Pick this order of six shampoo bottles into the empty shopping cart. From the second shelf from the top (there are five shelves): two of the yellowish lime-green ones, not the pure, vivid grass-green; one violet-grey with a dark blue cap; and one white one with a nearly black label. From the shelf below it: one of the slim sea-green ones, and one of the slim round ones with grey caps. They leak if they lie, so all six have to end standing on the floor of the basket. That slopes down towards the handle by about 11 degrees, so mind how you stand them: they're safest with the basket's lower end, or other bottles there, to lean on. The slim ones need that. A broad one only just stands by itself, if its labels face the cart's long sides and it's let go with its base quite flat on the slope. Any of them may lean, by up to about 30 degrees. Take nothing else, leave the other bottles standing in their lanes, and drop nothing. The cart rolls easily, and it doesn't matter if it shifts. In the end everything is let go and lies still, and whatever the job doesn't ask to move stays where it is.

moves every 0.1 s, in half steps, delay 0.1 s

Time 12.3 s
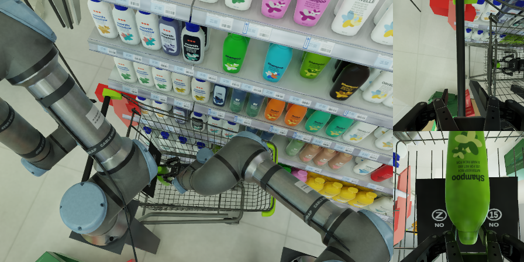C568 R450892362406531514485500401060 L392798370501600504599500485062

R499504498500500500507
hold
hold
hold
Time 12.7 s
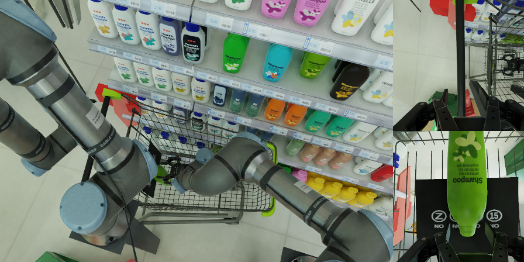C568 R450893362406532514485500401067 L392798370501600504599500485062

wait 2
R522484498 L477504492
R542470495 L452510482
R562430491 L406524466
R571390493501502502500 L368538451
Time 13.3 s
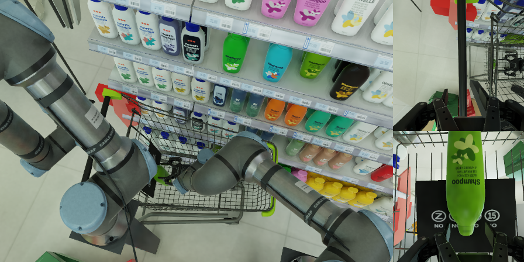C568 R453891361406532514485500401067 L389798369500600504599500485062

R565344495501506502500 L340566440
R555306495501510504500 L324590432
R543278499502512506500 L329626429
R537262500502514508500 L340654430
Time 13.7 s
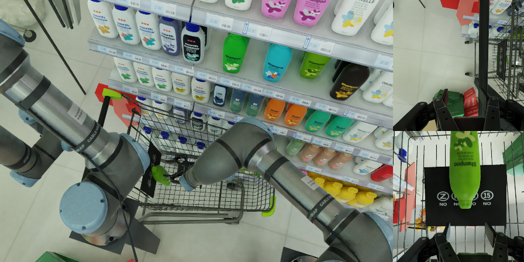C568 R460873360406531516483500402067 L369806362500600504599500485062

R533254506502516508500 L368684435
R532250510502520508500 L395706442
R530248519502524506500 L428724449
R528248526502528506500 L451736457
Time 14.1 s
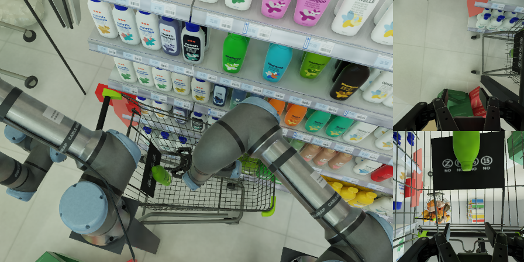C568 R464843361407528523476500403067 L353828355500600504599500485062

R526250534502532506500 L472732464
R526252541502536506500 L481724468
R528254548504540505500 L491690474
R530256556504544505500 L494656479
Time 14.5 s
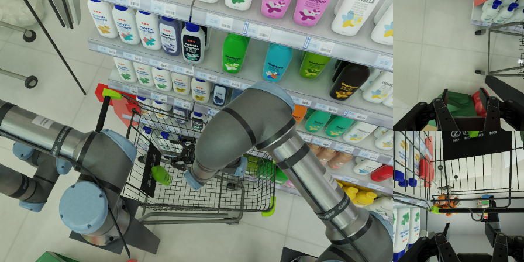C568 R467814366410525536462500407067 L349856351500600504599500485062

R532258564503550503500 L498606486
R536260569501554504500 L499566490
R539262574501558504506 L500536494
R542264578501562504506 L501518498
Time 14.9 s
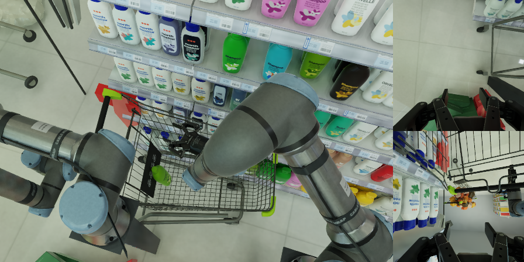C568 R470785374420524555444500417067 L348868350500600504599500485062

R548264578502564501508 L503510497
R552266577502564501508 L504506499
R559266577502568501505 L504504499
R562266576502572501500
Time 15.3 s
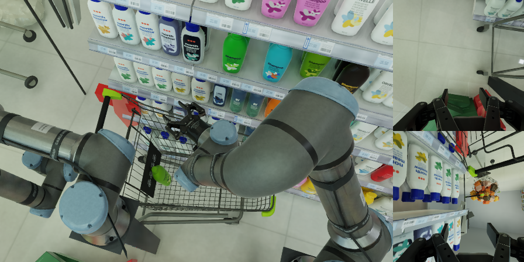C568 R475757384437523574424500435074 L349869349501600504599500485062

R563274584502582501500
R563278593502590501500
R559300594502600501500
R556320592502606501500
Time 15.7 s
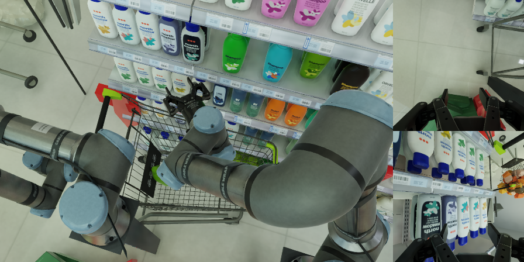C568 R483731396466522592406500465075 L349869349501600504599500485062

R547352580502604499500
R539380568502602499500
R530410550502588499500
R522428535504576499500
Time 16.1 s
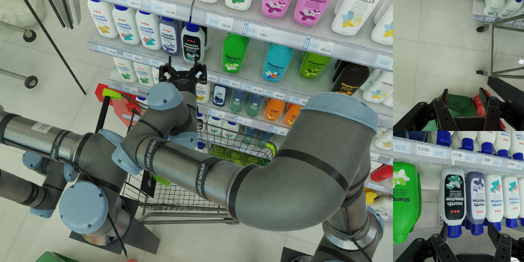C568 R488715406508523597400500509075 L349869349501600504599500485062

R514450521504552499500
R507466511503532497500
R504480505501518498500
R501490502501508498500
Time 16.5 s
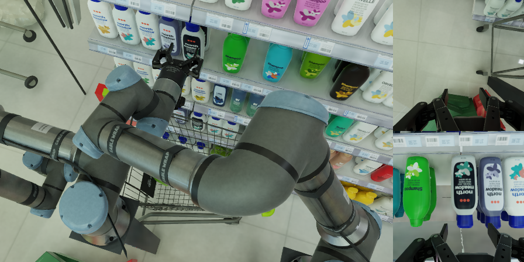C568 R490709408528521594404500529075 L349869349501600504599500485062

R501494502
hold
hold
hold
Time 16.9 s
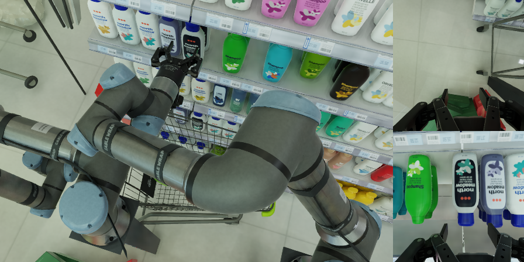C568 R490708409530521593405500531075 L349869349501600504599500485062

hold
hold
R507502517
R511502534
R522504565
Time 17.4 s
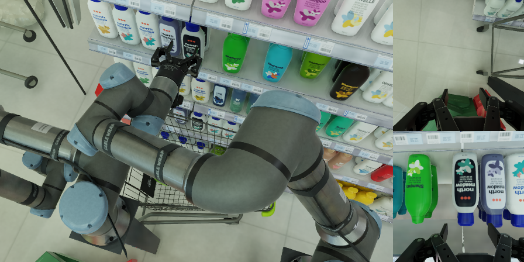C568 R490708410530521593405501531075 L349869349501600504599500485062

R527502590
R533504605
R535504611
R531504597501502502500
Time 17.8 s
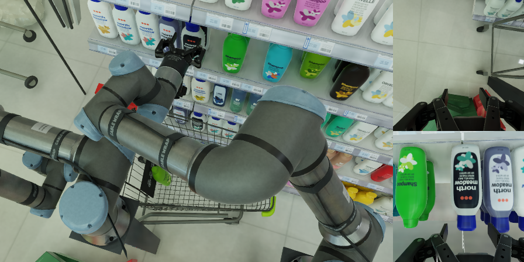C568 R493709420530521593405501531075 L349869349501600504599500485062

R525502582
R517502555501502502460
R511502534500500500460
R505502519500500500460
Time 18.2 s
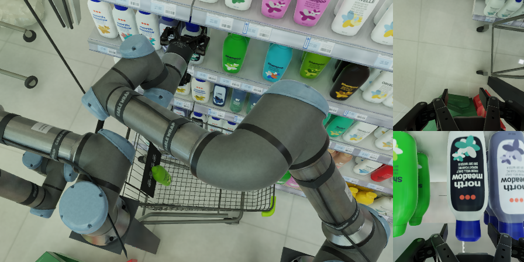C568 R496709429531521593405500531075 L349869349501600504599500485062

R503500510
R502500506500500500460
R501500504500500500460
R501500502500500500460
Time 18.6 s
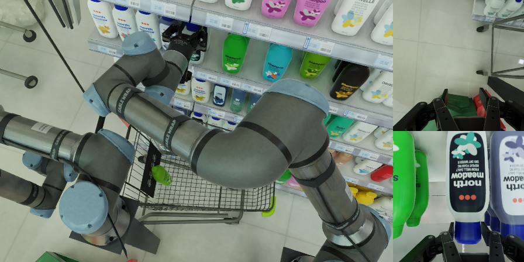C568 R496709430531521593405500531052 L349869349501600504599500485062

R500500500500500500460
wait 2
R500494500
R500486500
R494482477
R485478454
R471480410
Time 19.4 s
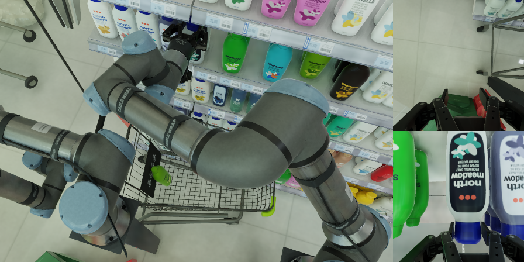C568 R496708429531521593405501531052 L349869349501600504599500485062

R459482372
R460492362501492502490
R462500361500484500490
R479512392500468500490
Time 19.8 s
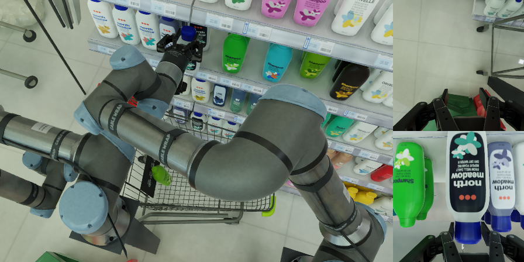C568 R491707415529521593404501530052 L349869349501600504599500485062

R493524423501454502490
R507538442500436500490
R516550452501422502490
R517566448502412501490
